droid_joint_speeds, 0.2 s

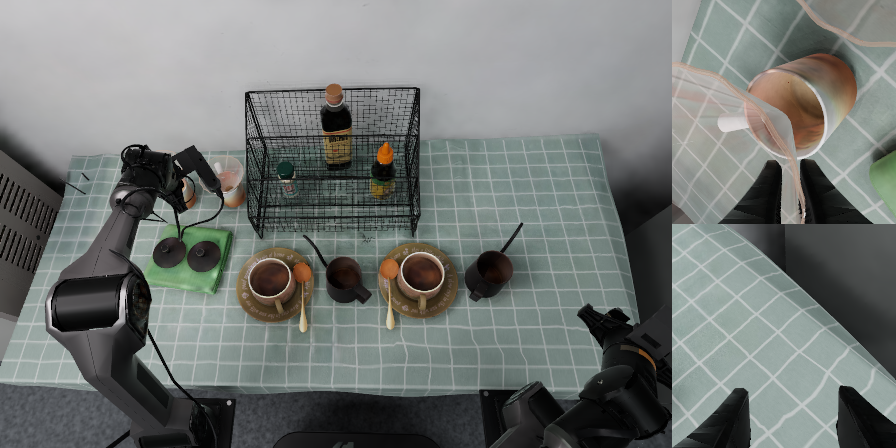R joints -60 28 -25 13 43 -16, 129 -430 203, 51 -54 -66, -73 -68 0, 36. L joints 5 110 -84 17 43 51, 463 377 139, 41 28 -87, -73 -47 -50, 6. Camera 0 -2 873, 43 3 -90, -2 -100 -5

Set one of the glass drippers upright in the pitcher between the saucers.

[0.00, 0.00, 0.00, 0.00, 0.00, 0.00, 0.64, 0.01, 0.00, 0.00, 0.00, 0.00, 0.01, 1.00]
